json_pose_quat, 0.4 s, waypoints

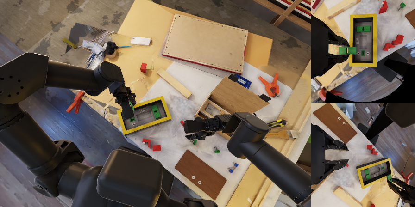R 318 -152 140, -15 33 -93, 90 44 1, 35. L 347 175 100, -1 -5 -100, -64 77 -3, 32. Camera 158 -38 957, 27 9 -96, 36 -93 1
{"right": {"position": [0.318, -0.152, 0.140], "rotation": [0.155, -0.519, -0.834, -0.101], "gripper": 0.035}, "left": {"position": [0.347, 0.175, 0.100], "rotation": [0.012, 0.341, -0.940, 0.021], "gripper": 0.032}}

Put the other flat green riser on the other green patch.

{"right": {"position": [0.318, -0.153, 0.140], "rotation": [0.154, -0.519, -0.834, -0.101], "gripper": 0.036}, "left": {"position": [0.289, 0.142, 0.103], "rotation": [-0.001, 0.339, -0.941, -0.004], "gripper": 0.000}}
